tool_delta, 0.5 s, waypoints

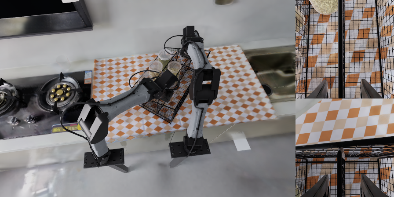R 246 731 685, 30 83 47, 84 0 -54, 35. L 77 730 429, 28 85 45, 85 0 -53, 36. Camera 891, -2 88 48, 100 2 0

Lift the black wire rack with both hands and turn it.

R518495400503507503501 L519483404498502515501
